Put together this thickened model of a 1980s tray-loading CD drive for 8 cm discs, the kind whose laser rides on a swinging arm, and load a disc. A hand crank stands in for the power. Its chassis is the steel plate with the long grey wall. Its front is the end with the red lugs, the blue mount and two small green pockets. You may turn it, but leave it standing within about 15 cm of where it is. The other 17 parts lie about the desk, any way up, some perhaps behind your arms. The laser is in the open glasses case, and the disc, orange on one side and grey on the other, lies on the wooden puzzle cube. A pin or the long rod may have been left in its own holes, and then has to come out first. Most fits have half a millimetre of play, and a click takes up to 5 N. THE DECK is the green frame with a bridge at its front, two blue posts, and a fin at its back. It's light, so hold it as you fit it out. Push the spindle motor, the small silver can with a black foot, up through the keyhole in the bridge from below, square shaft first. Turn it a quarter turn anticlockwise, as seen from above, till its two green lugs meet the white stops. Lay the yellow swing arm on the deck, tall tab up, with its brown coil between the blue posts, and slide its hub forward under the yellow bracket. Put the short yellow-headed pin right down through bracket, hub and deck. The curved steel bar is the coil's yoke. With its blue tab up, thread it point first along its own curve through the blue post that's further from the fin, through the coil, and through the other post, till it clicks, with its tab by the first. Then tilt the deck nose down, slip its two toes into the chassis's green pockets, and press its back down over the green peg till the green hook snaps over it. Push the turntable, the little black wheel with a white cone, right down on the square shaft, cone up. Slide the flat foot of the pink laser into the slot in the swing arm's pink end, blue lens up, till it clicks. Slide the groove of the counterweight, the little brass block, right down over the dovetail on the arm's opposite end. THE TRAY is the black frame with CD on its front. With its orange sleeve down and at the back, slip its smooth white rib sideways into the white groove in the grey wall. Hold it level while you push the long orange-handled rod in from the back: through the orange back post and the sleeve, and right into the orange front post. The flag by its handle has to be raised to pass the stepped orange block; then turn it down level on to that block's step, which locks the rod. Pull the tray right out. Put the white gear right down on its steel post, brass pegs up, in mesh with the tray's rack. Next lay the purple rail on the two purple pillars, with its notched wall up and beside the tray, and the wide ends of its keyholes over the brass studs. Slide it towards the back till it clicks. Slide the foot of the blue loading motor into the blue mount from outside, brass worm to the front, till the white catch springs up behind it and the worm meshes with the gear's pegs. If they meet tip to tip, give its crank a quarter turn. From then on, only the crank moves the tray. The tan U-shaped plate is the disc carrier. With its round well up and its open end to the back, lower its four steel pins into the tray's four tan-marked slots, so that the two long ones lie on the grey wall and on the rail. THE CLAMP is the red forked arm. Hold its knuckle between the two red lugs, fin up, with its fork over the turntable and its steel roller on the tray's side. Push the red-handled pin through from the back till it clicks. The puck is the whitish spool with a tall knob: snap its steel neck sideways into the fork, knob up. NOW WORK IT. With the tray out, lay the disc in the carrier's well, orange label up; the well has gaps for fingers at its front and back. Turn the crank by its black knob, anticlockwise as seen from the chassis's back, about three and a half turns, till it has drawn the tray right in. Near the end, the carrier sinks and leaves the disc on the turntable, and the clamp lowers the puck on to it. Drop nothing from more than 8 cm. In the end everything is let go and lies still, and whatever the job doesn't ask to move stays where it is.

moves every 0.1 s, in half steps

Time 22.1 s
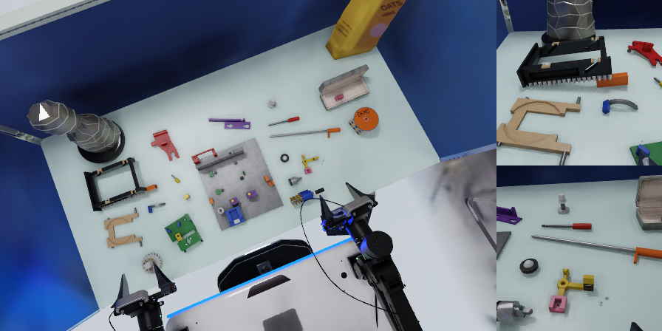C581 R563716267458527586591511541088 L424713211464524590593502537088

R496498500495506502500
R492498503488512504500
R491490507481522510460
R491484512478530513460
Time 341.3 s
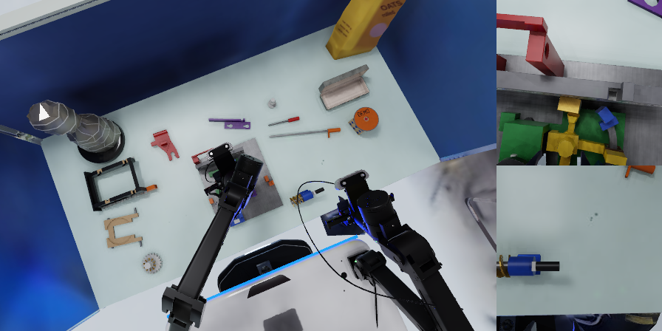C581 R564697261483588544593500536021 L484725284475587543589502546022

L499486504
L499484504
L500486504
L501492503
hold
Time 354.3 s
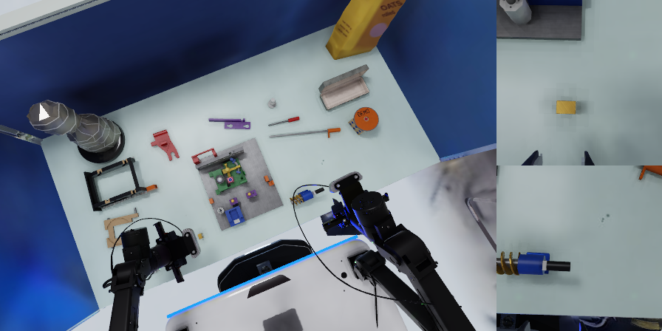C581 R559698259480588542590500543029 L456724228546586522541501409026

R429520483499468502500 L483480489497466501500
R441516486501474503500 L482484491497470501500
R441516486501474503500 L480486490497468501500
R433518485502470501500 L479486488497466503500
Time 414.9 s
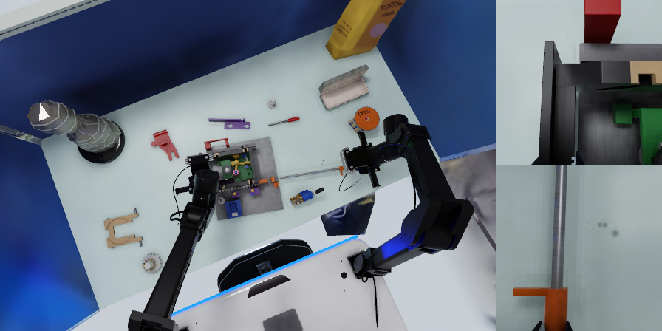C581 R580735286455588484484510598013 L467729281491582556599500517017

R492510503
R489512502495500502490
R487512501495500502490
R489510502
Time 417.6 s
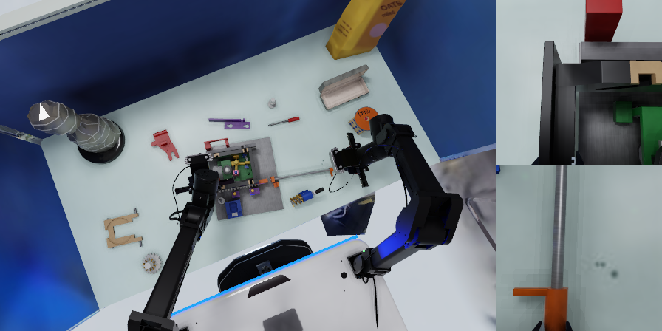C581 R573738285454586480483513598013 L467729281491583556599499517017

hold
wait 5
R496498500
R490498498498500499490
R490498498
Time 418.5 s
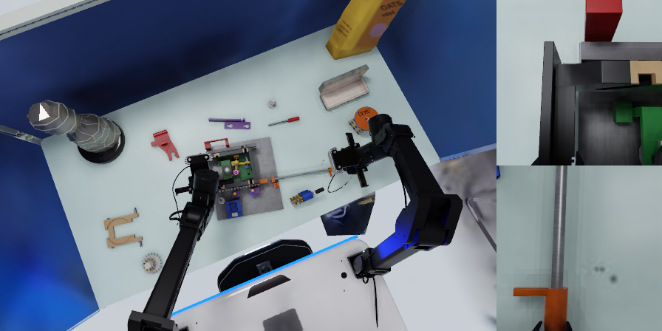C581 R572738285454587480483513598013 L467729281491583556599499517017

R488498498497500501490
R486498497495500502490
R488498498
R488500498
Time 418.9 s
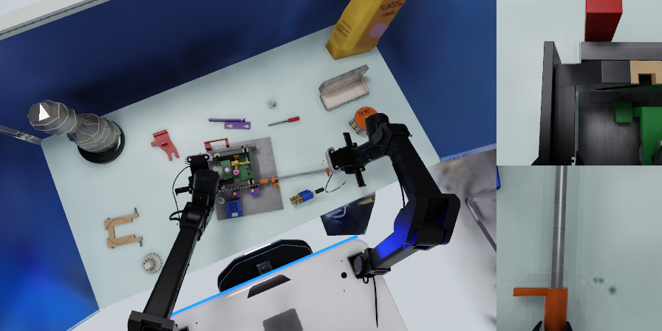C581 R570737285454586479483514597013 L467729281491583556599499517017

R484500496
R481500495
R480500496
R480500496
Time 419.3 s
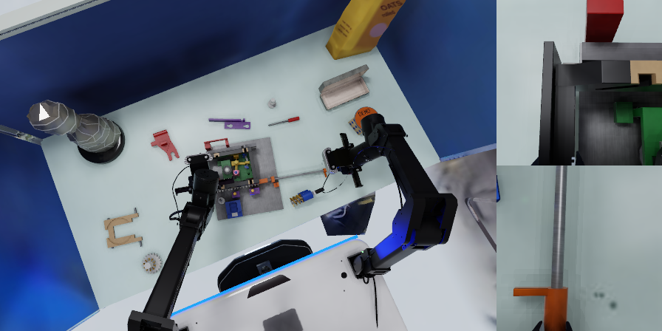C581 R568738284454586478483515597013 L467729281491583556599499517017

R480500496
R486500497
R484500496
R481498495
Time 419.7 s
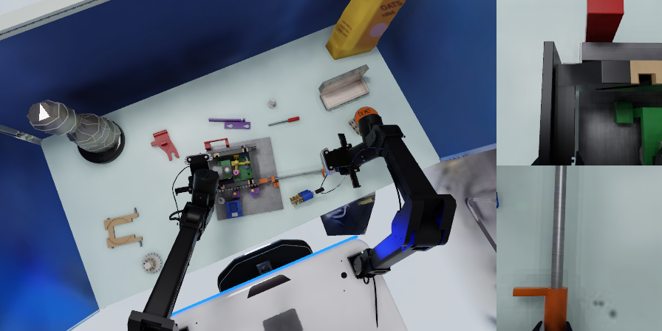C581 R567738284454586479483515597013 L467729281491583556599499517017

R474498494
R470498495496500505490
R471498493495500507490
R483498495496500505490
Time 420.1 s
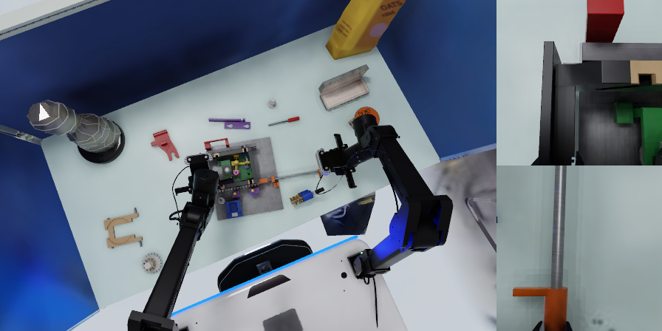C581 R564738284455587479483515597013 L467729281491583556599499517017

R489500496
R491500496
R491500496
R493500497
R493500497
R493500497
R493498497
R493498497
R493498497
R493498497 L501500498500500500514
R493498497 L501500498500500500506
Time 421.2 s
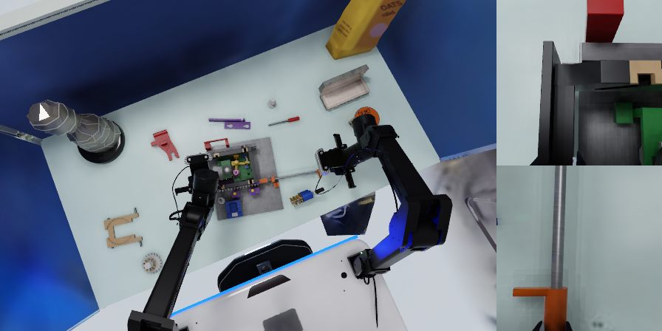C581 R563738284455586478483516597013 L467729281492583556599499517021

R494498498
hold
hold
hold
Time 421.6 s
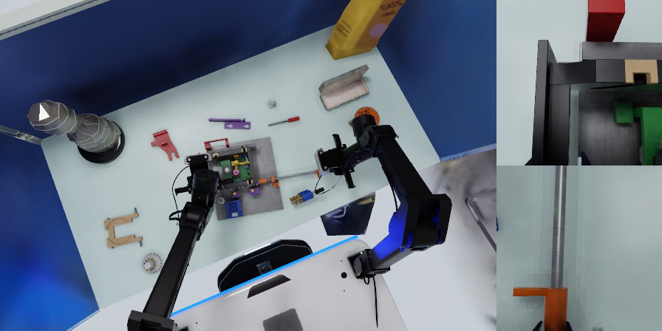C581 R562737284454586478483516597013 L467729281492583555599499517023

hold
hold
R508504501 L493496502
R508504501 L489496502
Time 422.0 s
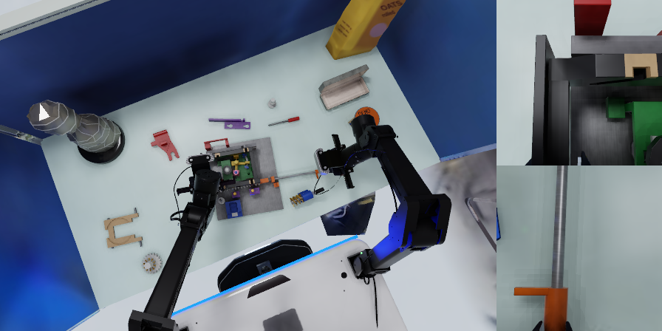C581 R561737283452585477483516597013 L469730281493583555599498515022

R508504501 L489496502
R508504501 L490496503
R508504501 L490496503
R508504501 L493496502
R508504501 L497496503
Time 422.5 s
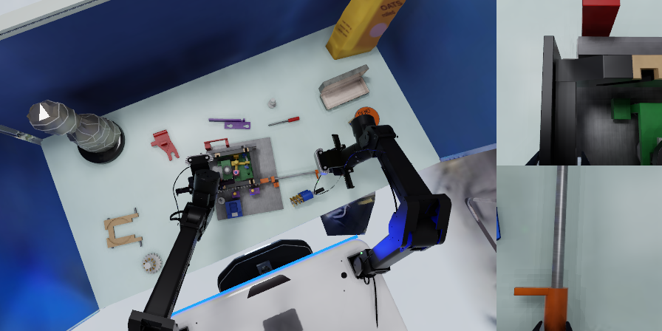C581 R561737283452585477483516597013 L468730281492583555599499516022

R508504501
R506504500
R506502500
R504502500
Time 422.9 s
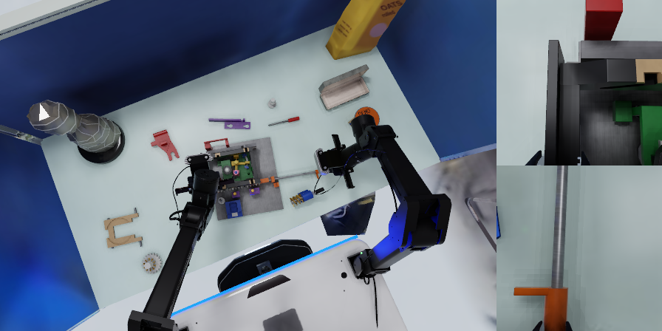C581 R561737283453585477483516597013 L467729281492583555599499517022

R504502501
R504502501
R504502500
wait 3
R496500499494500500490
R490500498487500499490
R486500497485502500490
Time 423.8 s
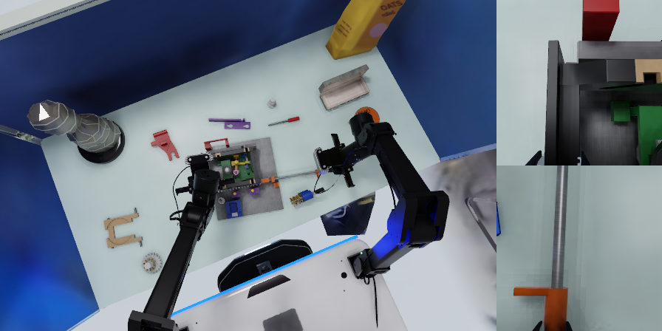C581 R562737284455585474482520596013 L468729281492583555599499516022

R483498495485502500490
R476498495485502500490
R472498494482504502490
R469498492483504504490
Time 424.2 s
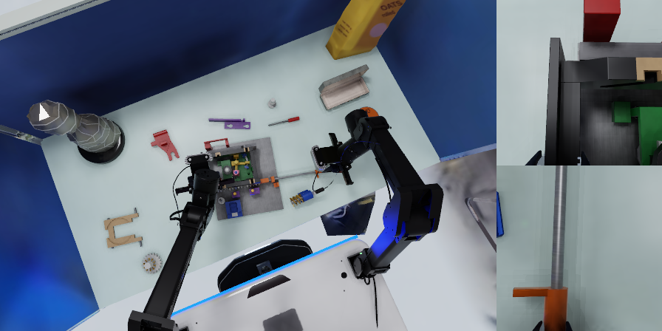C581 R561738283459585467483528594013 L468729281491583556599499517022

R462496492483504506490
R462496492484504509490
R456496491485506511490
R451496489484506513490
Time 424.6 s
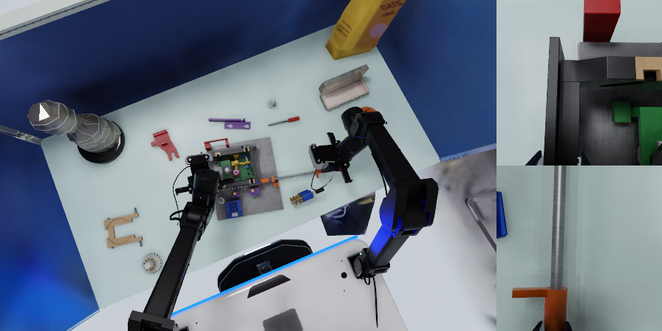C581 R561738283463585462484534593013 L468729281491583556599499517022

R446496490484506513490
R440496489483508515490
R500500500500500500490
R500500500500500500490
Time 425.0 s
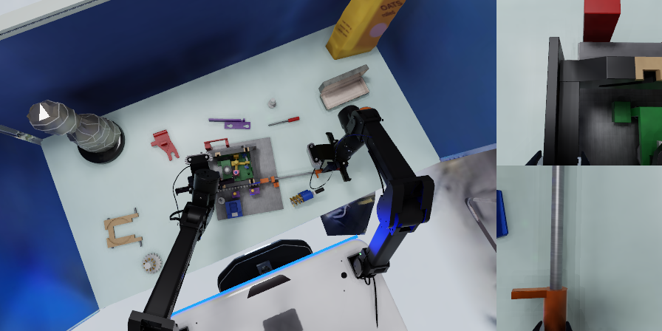C581 R561738283466585460484537591013 L468729281491583556599499517022

hold
R494502498
R494502498
R493502497502502507490
R490502498506502513490
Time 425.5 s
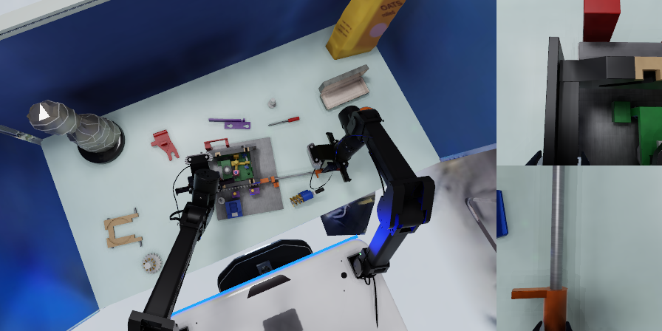C581 R561738283465585461484536592013 L468729281492583556599499517022

R492500499512504520490
R494500500515504521490
R488500498509502516490
R482498497502502511490
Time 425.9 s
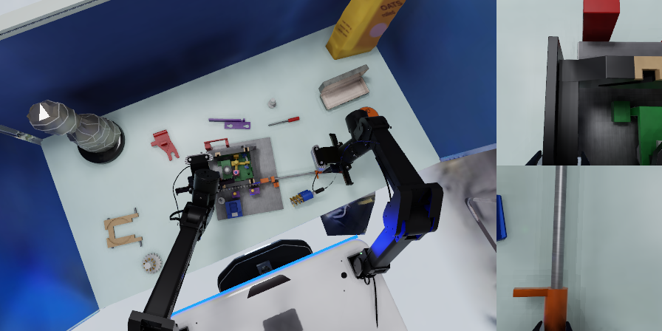C581 R561738283457584467484529594013 L468729281492583555599499517022

R482498497499500508490
R477498498495500507490
R472498495491500507490
R466498493489502506490
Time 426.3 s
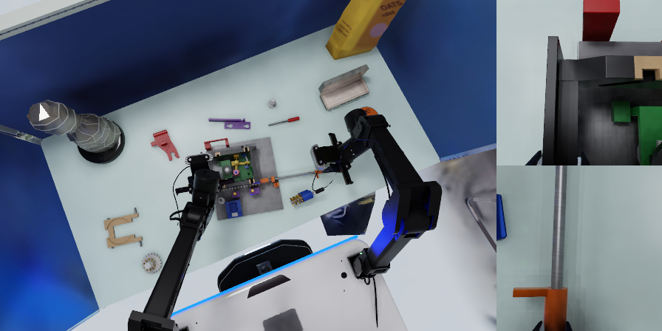C581 R561738283459584465483531594013 L468729281492583555599499517022

R461496491488502508490
R456496491486504509490
R452494490485504511490
R447494488484506513490
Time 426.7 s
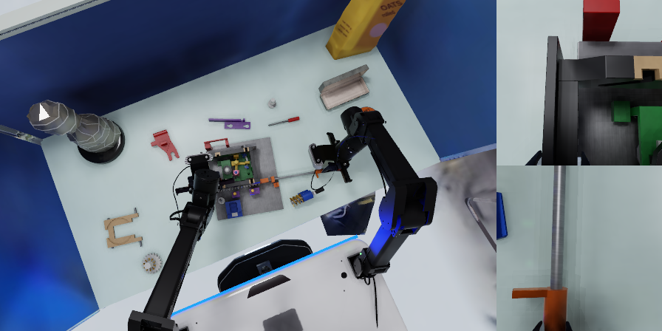C581 R561738283463584461484535592013 L468729281492583555599499517022

R440494488485506516490
R436494488485508518490
R500500500500500500490
R500500500500500500490
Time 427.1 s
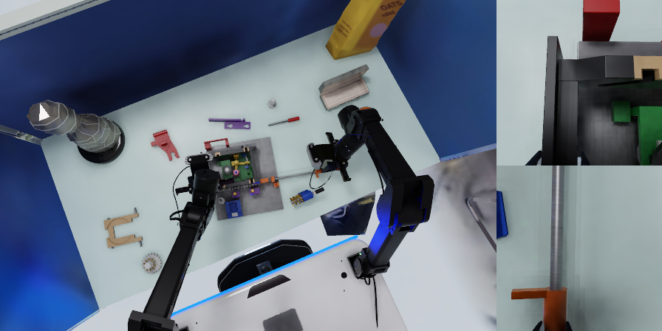C581 R561738283466585459484538591013 L468729281492583555599499517022

hold
R496502499
R496502499
R496502499503502508490
R496504499510504513490
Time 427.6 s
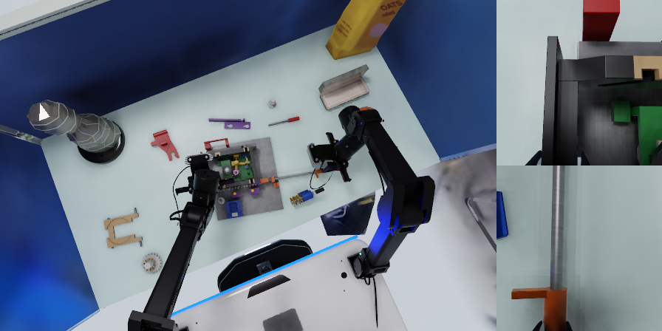C581 R561738283464585461484536592013 L468729281492583555599499517022

R494504498514504518490
R494506500514504518490
R495506502508502512490
R495506502504500506490
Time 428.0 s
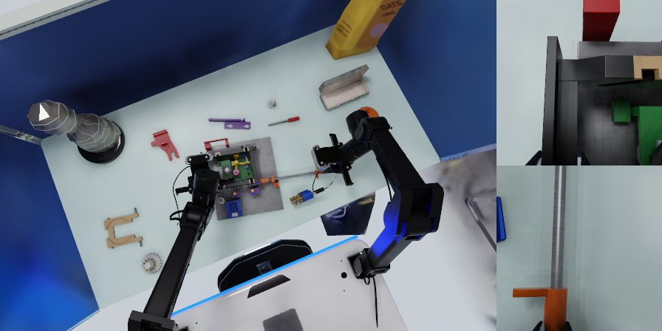C581 R561738283456584467484528595013 L468729281492583555599499517022

R495506502
R496506500
R496504500
R496504500
R496504500
R496506500
R491502501
R487500499499500504490
R481500499497500503490
R477500498493500502490
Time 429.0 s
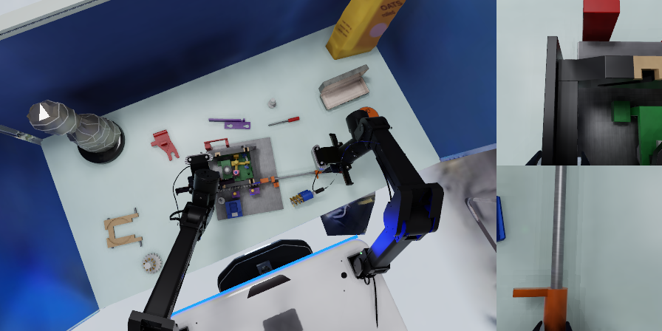C581 R561738283457584467484529594013 L468729281492583555599499517022

R472500495490500503490
R465500495487502506490
R460500493486504508490
R458498492486504508490
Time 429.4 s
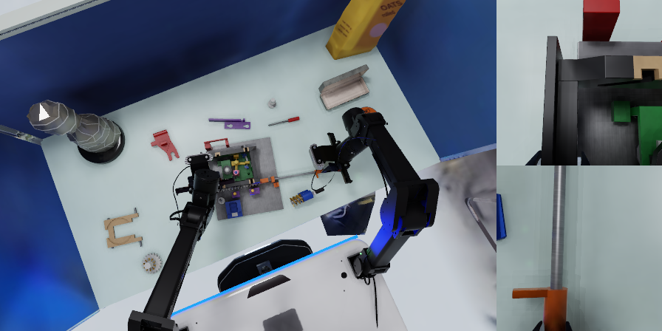C581 R561738283461584463484533593013 L468729281492583555599499517022

R452498492487506510490
R446498490486506514490
R440498489483506515490
R436498488483506517490
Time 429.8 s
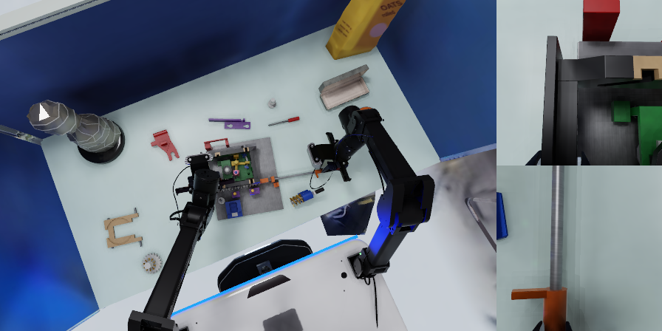C581 R561738283465584459484538591013 L468729281492583555599499517022

R500500500500500500490
R500500500500500500490
R496502499
R496502499
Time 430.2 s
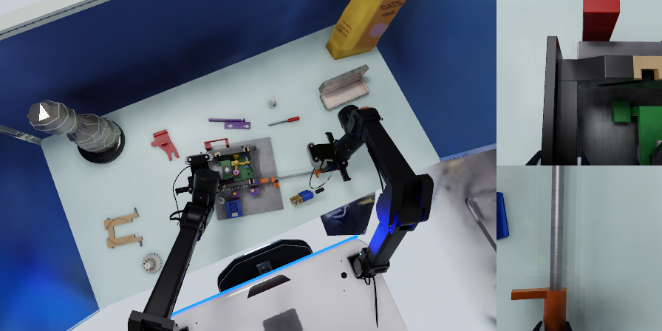C581 R561738283466584458485539591013 L468729281492583555599499517022

R496502499
R494502500503502508490
R490502498508502512490
R490500498512504518490
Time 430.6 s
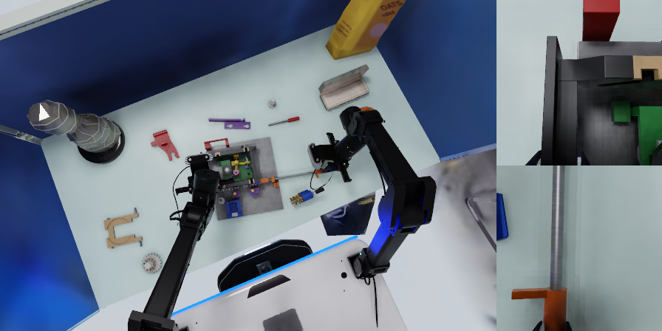C581 R561738283463584460485536592013 L468729281492583555599499517022

R489500500514504518490
R485500500507502516490
R479500498499500508490
R473500498495500507490
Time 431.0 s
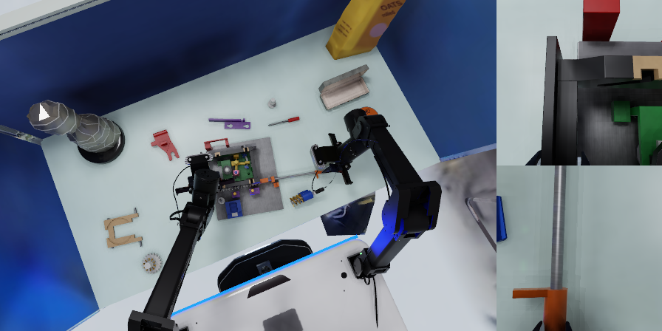C581 R561738283458584465484531594013 L468729281492583555599499517022

R469500497493502508490
R464498494490502509490
R457498494488504508490
R452498492487504510490
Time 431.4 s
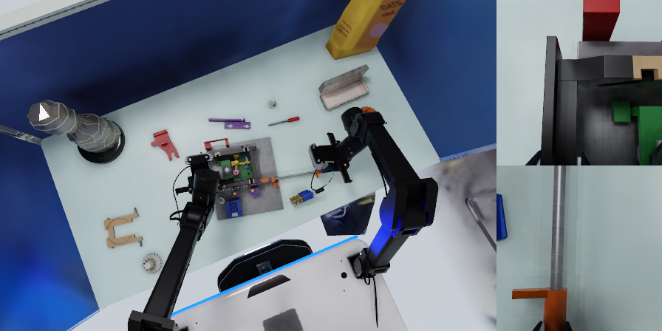C581 R561738283462584462484534592013 L468729281492583555599499517022

R448496490487506512490
R442496490485506516490
R436496488483506515490
R500500500500500500490
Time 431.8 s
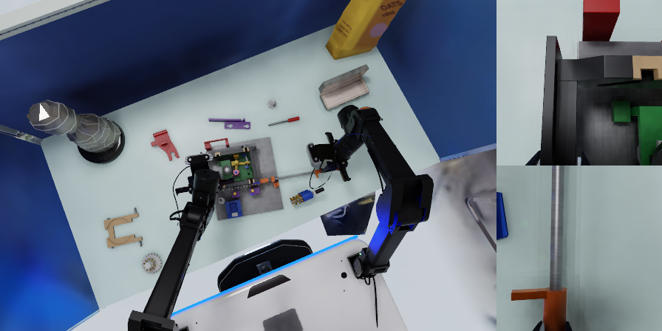C581 R561738283466584459484538591013 L468729281492583555599499517022

R500500500500500500490
R496502499
R496502499
R494502500503502508490
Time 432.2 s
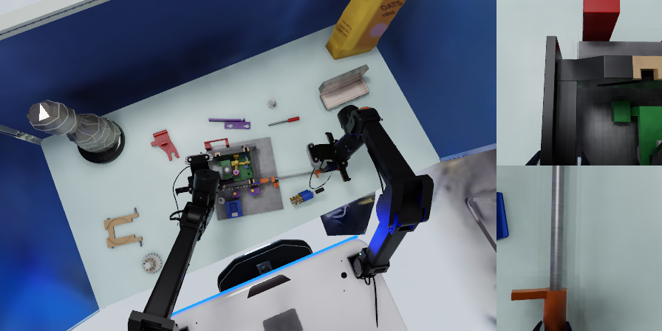C581 R561738283466584459484538591013 L468729281492583555599499517022

R490500498508504514490
R488502498511504517490
R487502499512504520490
R483502500505502515490
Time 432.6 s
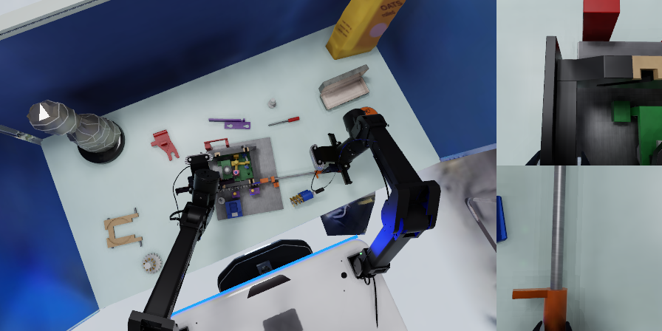C581 R561738283459584465484531594013 L468729281492583555599499517022

R477502499496502509490
R471502497493502506490
R465502497491502507490
R463502496493502508490
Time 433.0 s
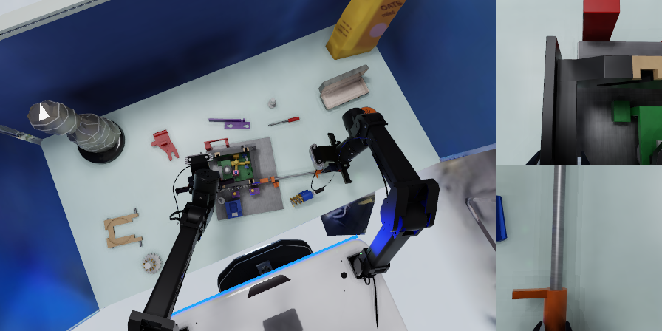C581 R561738283460584463484533593013 L468729281492583555599499517022

R459500495489504511490
R453500494489504511490
R447500492487504512490
R442500490486506514490
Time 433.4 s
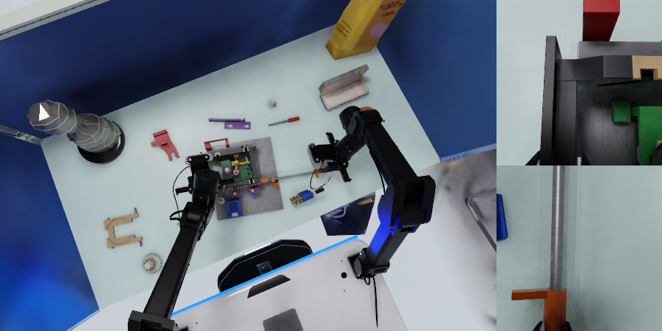C581 R561738283464584460484537591013 L468729281492583555599499517022

R500500500500500500490
R500500500500500500490
hold
R496502499
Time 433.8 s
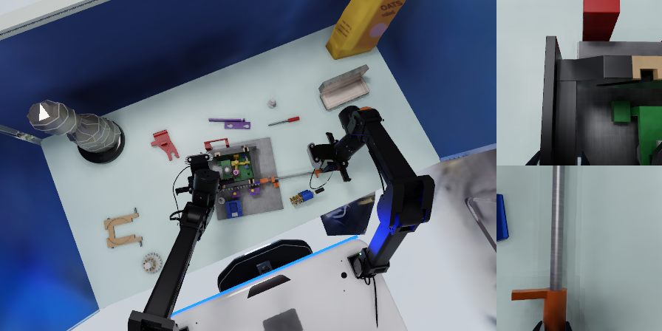C581 R561738283464584459484538591013 L468729281492583555599499517022

R496502499
R494502500504502506490
R492502499508502512490
R489500500511504515490
R489500502511504517490
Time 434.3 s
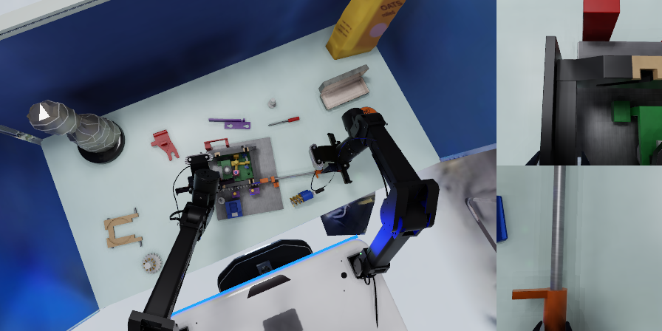C581 R561738283460584464484532593013 L468729281492583555599499517022

R482500502504502512490
R478500500497502507490
R472500500493502506490
R467500498493502508490
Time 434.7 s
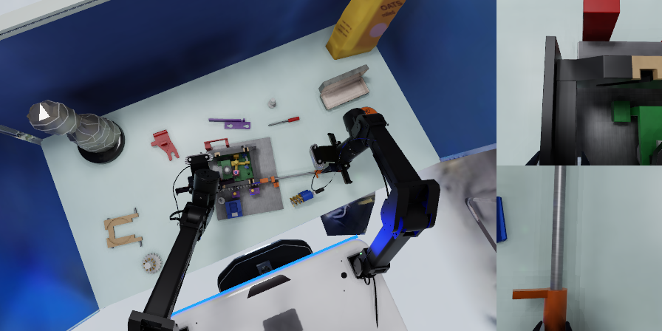C581 R561738283459584464484533593013 L468729281492583555599499517022

R465500497493502508490
R460498497492504510490
R455498495489504511490
R448498495487506510490
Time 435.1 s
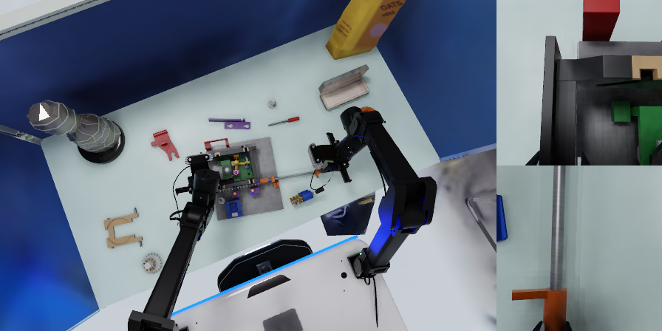C581 R561738283463584461484536592013 L468729281492583555599499517022

R443498493487506512490
R438498493485508516490
R500500500500500500490
R500500500500500500490
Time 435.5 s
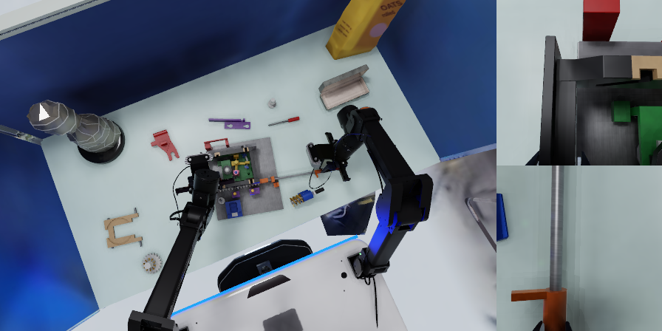C581 R561738283466584458485539591013 L468729281492583555599499517022

hold
R496502500
R496502500
R496504499506502507490
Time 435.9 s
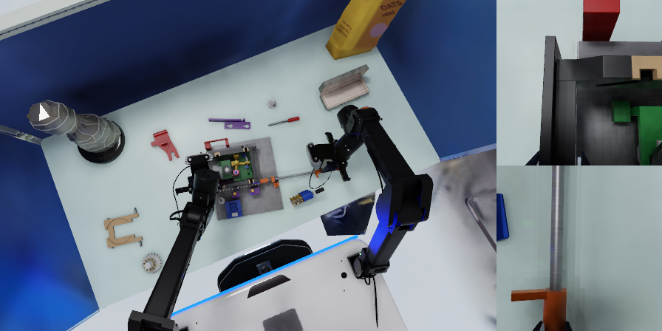C581 R561738283466584458485539591013 L468729281492583555599499517022

R496504499510504513490
R496504500515504517490
R493506502514504518490
R495506502510502513490
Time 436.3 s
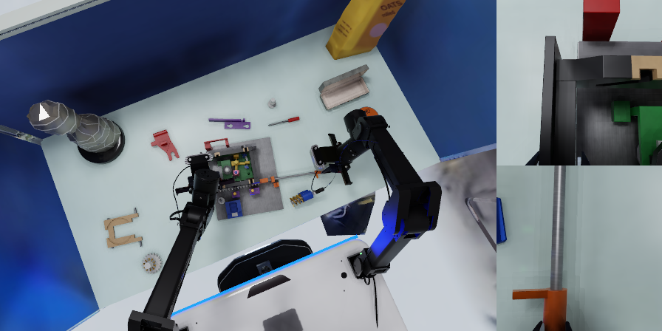C581 R561738283457584466484530594013 L468729281492583555599499517022

R495506502504500506490
R495506502
R495506502
R495506502
R495506502
R495506502
R495506502
R491504501
R487500499500500504490
R484502498497500503490
R477502498493500502490
R472500495490500503490
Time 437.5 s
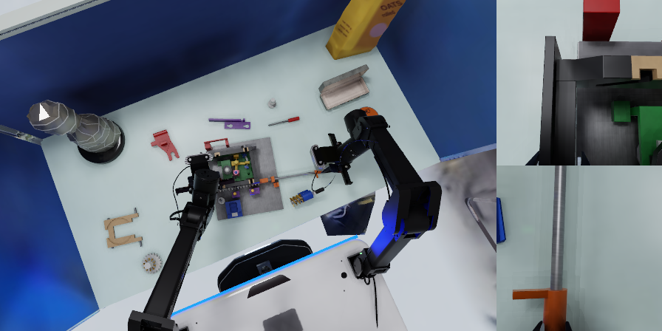C581 R561738283458584465484530594012 L468729281492583555599499517022

R466500493490502505490
R462500494487504506490
R458500492486504508490
R454498491487506510490
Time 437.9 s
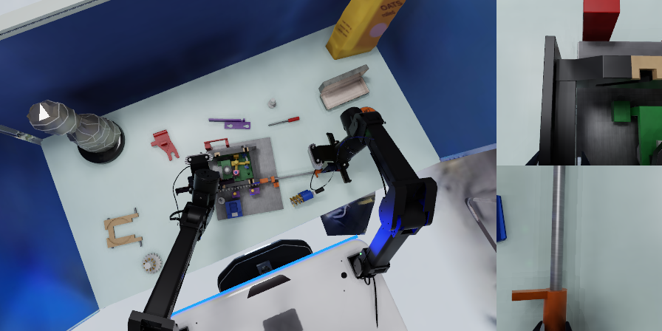C581 R561738283462584462484535592012 L468729281492583555599499517022

R448498490487506512490
R442498488484506513490
R436498488483508515490
R432498486483508517490
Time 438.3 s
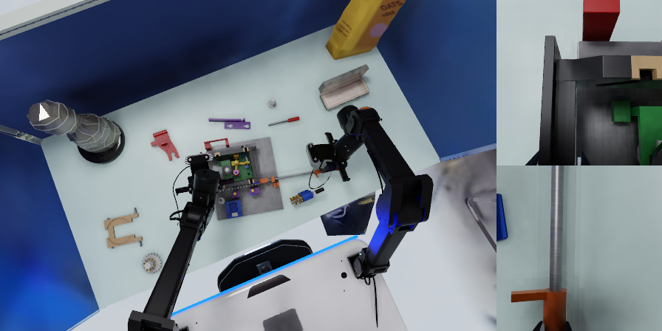C581 R561738283466584458485539591013 L468729281492583555599499517022

R500500500500500500490
R500500500500500500490
R496502499
R494502498
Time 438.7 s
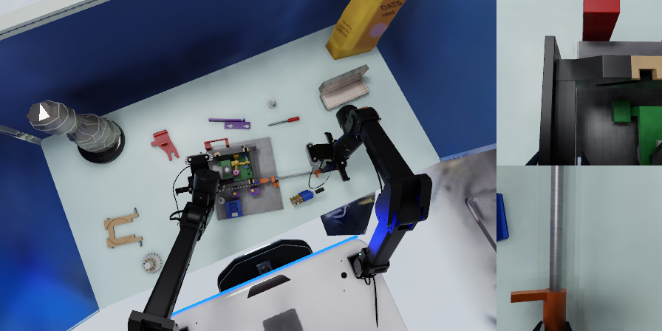C581 R561738283467584458485540591013 L468729281492583555599499517022

R494502498
R493502497502502507490
R490500498506502513490
R492500499512504518490
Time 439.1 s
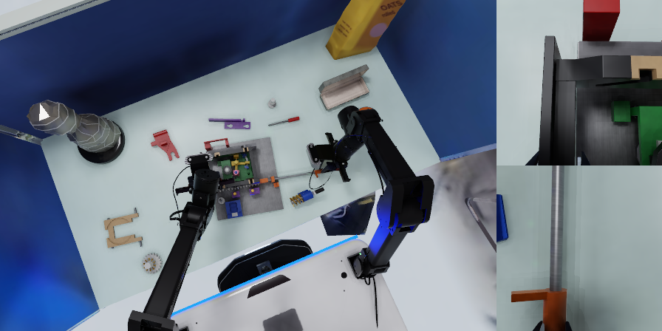C581 R561738283465584459485538591013 L468729281492583555599499517022

R494500500515504521490
R487500501509504516490
R482498502502502511490
R477498499497502507490
